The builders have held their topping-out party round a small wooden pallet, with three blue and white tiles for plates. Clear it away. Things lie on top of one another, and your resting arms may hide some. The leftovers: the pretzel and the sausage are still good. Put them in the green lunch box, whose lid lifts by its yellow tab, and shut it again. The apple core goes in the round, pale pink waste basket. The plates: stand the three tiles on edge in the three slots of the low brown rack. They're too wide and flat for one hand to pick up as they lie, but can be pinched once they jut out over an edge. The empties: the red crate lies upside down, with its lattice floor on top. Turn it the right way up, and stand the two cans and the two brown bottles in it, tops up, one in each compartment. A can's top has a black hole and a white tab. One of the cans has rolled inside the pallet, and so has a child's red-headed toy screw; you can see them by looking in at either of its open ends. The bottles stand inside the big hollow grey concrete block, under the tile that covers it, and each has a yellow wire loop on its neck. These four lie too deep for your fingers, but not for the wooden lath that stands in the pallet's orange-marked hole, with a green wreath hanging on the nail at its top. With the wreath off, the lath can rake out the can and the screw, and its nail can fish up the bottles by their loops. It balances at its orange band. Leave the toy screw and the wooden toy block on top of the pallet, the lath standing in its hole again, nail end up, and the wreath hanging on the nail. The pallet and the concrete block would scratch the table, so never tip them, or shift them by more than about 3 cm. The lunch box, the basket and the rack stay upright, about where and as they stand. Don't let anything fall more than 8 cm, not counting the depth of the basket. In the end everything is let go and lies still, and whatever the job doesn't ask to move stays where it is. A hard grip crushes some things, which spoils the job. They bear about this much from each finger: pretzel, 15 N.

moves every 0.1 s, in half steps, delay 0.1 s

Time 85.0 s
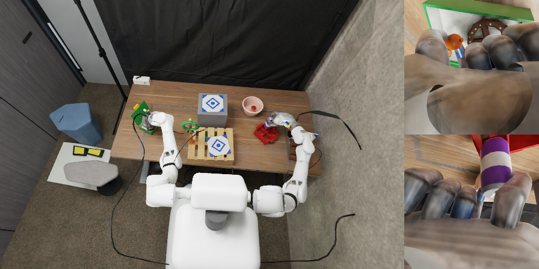C561 R619810447454587519462499408047e616769316 L415828464536581545411544492019e460767354

L502518500
L502518498
L502518498
L500516498
L500516498
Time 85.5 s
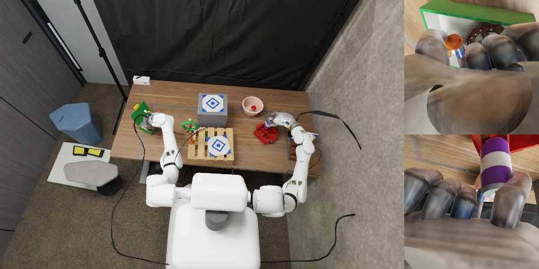C561 R619810447454587519462499408047e616769316 L415832464536581545411545492019e461767355

L500510498
L500504498
hold
hold
L500500500500498500519
L500500500500498500519
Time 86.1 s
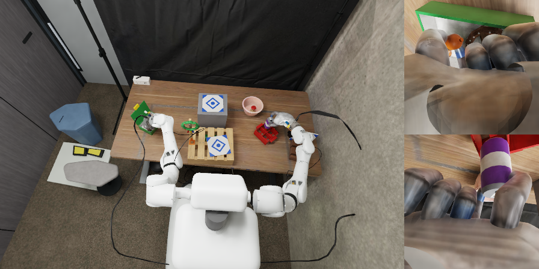C561 R619810447454587519462499408047e616769316 L415832464536581545411544492025e461767355

L500502500500500498515
hold
hold
hold
hold
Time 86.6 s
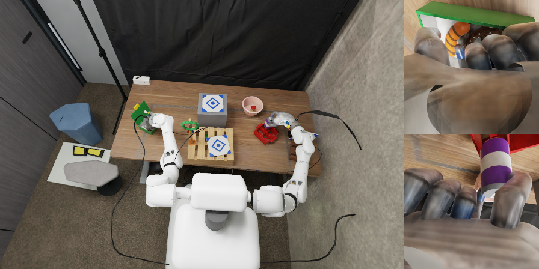C561 R619810447454587519462499408047e616769316 L415832464537581545411545492033e461766355

hold
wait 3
R500506500502500500490
R500512500
R500516498502500500490
R498518496
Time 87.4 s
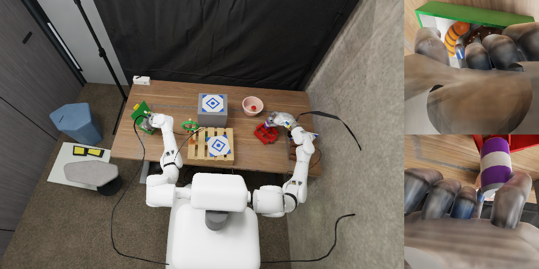C561 R619811448454586521462502408047e616769316 L415833464537581545411545491033e461766355

R498522496
R498522498
R498516504
R499510512
R501508514
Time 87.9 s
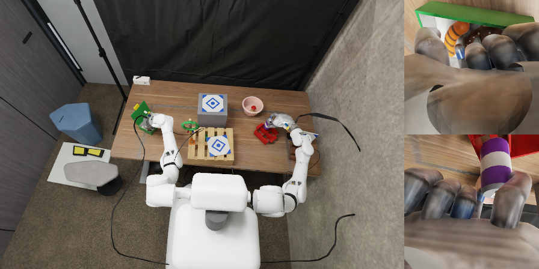C561 R619814448454586521462501408047e616769317 L415833464537581545411545491033e461766355

R498508510
R498512504
R498514502
R498518500
R498512500
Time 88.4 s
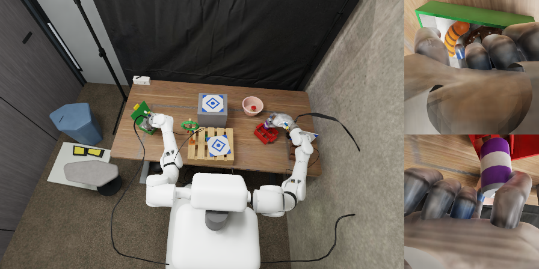C561 R619817449454586521462502408047e615768319 L415833464537581545411545491033e461766355

R498514500
R498516500
R496518500
R496518500
R498518500
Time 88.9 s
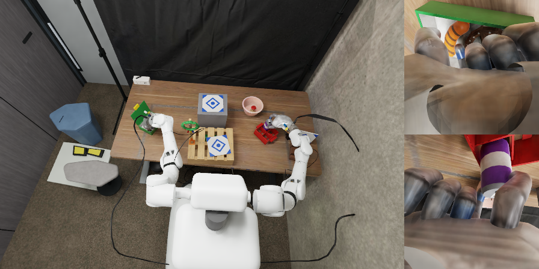C561 R619820449454586521462502408047e615768320 L415833464537581545411545491033e461766355

R498518498
R498518498
R496518500
R498520500
R496518500
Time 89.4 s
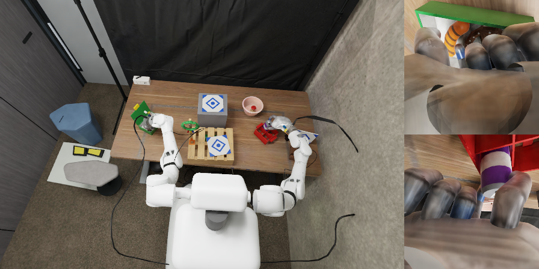C561 R619824449454586521462502408047e615768320 L415833464537581545411545491033e461766355

R498518498
R496512500
R498508500
R498502502
hold
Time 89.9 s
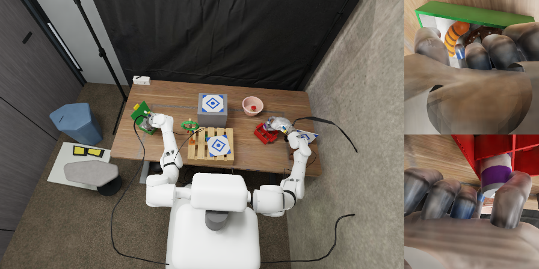C561 R619826449454586521462501408047e614768321 L415833464537581545411545491033e461766355

hold
R498504500
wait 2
R498502498498500500518
R498502498500500500518
R498502498500500500516
hold
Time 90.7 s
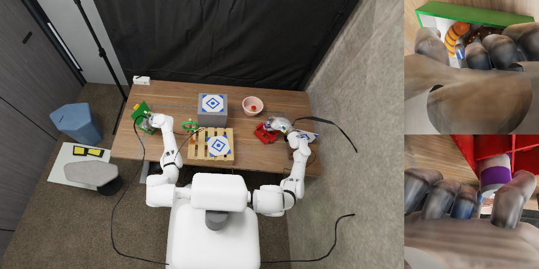C561 R619826449454586520462501408060e614768321 L415833464537581545411545491033e461766355

hold
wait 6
R510478498 L502488500
R520458493 L502478500
R505442484498492494500 L498458502
R481442473493482488500 L498444502
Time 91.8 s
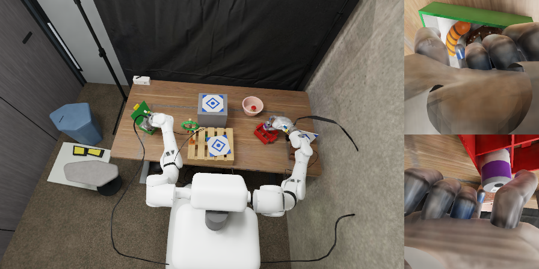C561 R619819446454588516465499406061e616768319 L415828463538581545412546491033e460766355

R451464474491478486500 L496444502502500504500
R437488479491478484500 L496450502
R433504481491480486500 L496460500500502504500
R435504479491480488500 L492472496500504508500
R433502477492480490500 L486478495503504512500e514510489
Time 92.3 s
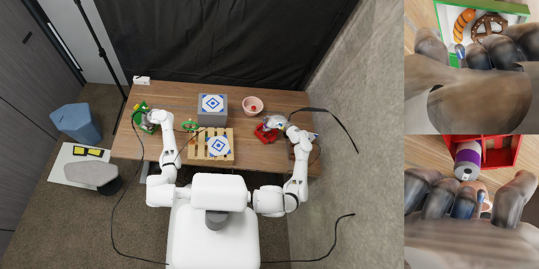C561 R606816441462593503481495402061e617768317 L414819463536582545410543493033e460767354

R429502477492480490500 L488486491501506512500e517512485
R455500486494488494500 L504496494
R453498486496492496500 L498496494502502504500
R443496479494490496500 L490488494502504510500
R427498472492486496500e500502494 L488486493503506512500
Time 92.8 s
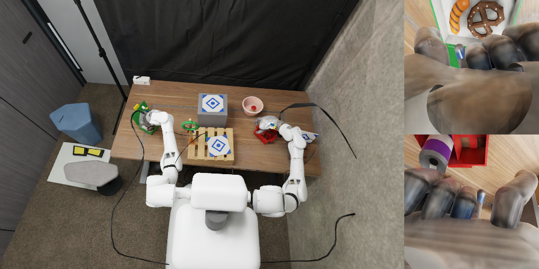C561 R591816435468594492492489401061e616769316 L411816461530584545406535497033e461769352

R453500482496492498500e504498498 L494492496500504508500
R455498480496494498500 L488488497500502508500e510504494
R445498473492494500500 L484480499502502510500e510504494
R428492469492492500500 L484478499504502510500
R453496482496494500500 L490488498502502506500
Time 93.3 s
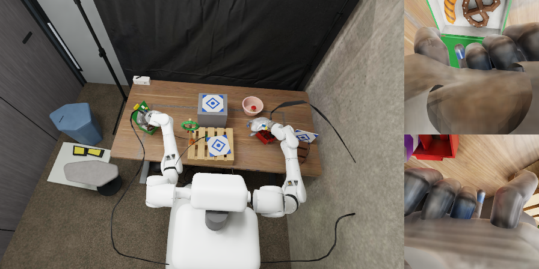C561 R578815429469594485498483401061e615771315 L408812461525586545404528500033e461771349

R453496480496494502500 L488484499502502508500
R445496473494494502500 L482476499504502510500
R428492467494494502500 L478472499505502512500
R453494480496496502500 L484482499502502510500
R453496480496494500500 L486482501502502510500
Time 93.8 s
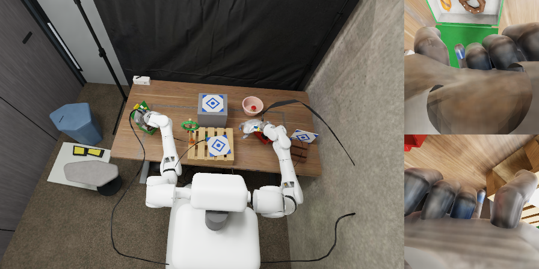C561 R566814423469593479502478402061e612773314 L404808460519586547402521502033e459773347

R445496475492494500500 L482478499503502512500
R426490470492494502500 L476472499503502512500
R453492482e504496500 L484480499502500508500
R453492480498496502500e510492502 L486480499502500508500
R449496474494494500500 L484476501504502510500
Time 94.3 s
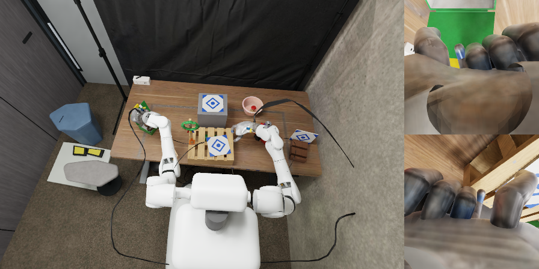C561 R553813417468591473505473404061e610774314 L399803460513587548401513503033e458774345

R428492467494492502500 L478472499505504514500
R453494482496494502500 L484482499502502510500
R453494480496494502500e502494510 L486484499502500508500
R445492477494496500500e505492514 L482478501502502510500
R430492469494494500500 L478472499503502512500
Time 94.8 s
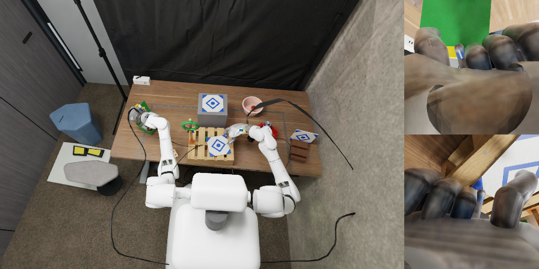C561 R541811412468589467509468406061e609775315 L396799460508586550400506505033e456775344

R455494478496494500500 L484480499502500510500
R455494478496494500500 L486486503502500510500
R445494477494496500500e499492520 L484488507502502510500
R426492470494492502500e499490526 L480488507503502512500
R457496480498494500500 L486494503500500508500
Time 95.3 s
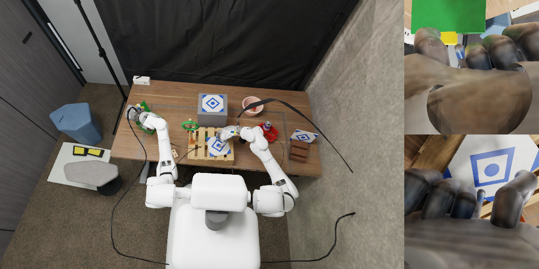C561 R527810405469587461513464408061e607774319 L391795461500586552400497506033e455776343

R459500478498494496500 L486500505498498508500
R455502476496494492500 L484500509500498508500
R447498471496492492500e496486536 L487496513500500508500
R459498478498494494500e506480536 L488498511500500508500
R471502485500494494500 L488496509500498506500
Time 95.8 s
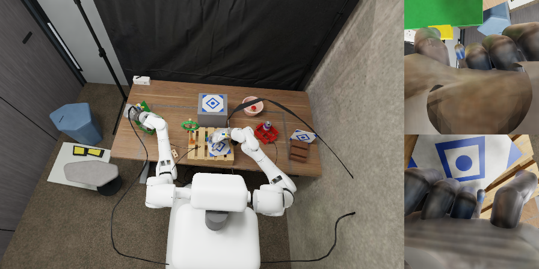C561 R516811399475587457515460410061e606773325 L388796462494586551401490505033e454775344

R475504487500496494500 L490500506500498506500
R479502489498496496500 L488498509500498506500
R481500489498496496500e511478525 L490500508500500506500
R486500493e515474527 L490498508
R490502496502498496500 L490498506500498504500
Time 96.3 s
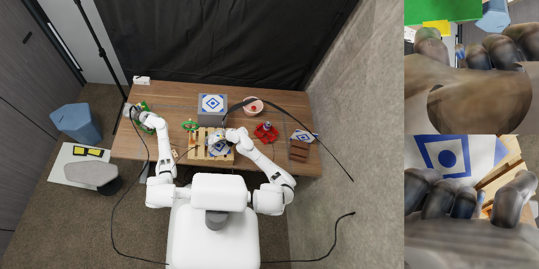C561 R512811397479587455516458411061e606771329 L385796464490585551401486505033e454774345

R486502493500496496500 L490498506500498506500
R488502493 L492498508
R492500496e507484518 L496500506
Re511484514 L498496502
R504498504 L498496502
